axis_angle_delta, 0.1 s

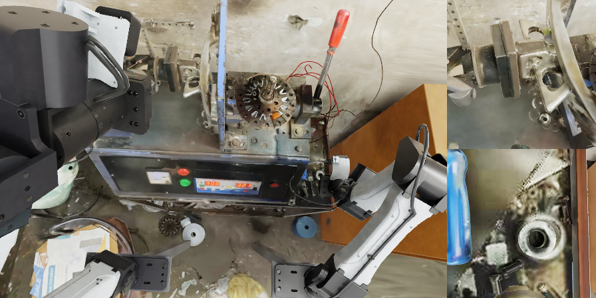R 293 -351 -212, 46 0 -89, 1 -100 0, 19. L 312 132 364, 71 -15 -68, -18 -98 3, 0. Camera 117 -1 710, 28 1 -96, 5 -100 0

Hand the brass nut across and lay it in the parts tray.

right position: 1.7 0.2 -3.7; rotation: 0.06 0.98 -0.17 6.6; gripper: 1.5
left position: -0.1 0.6 0.3; rotation: 0.80 -0.29 0.53 1.8
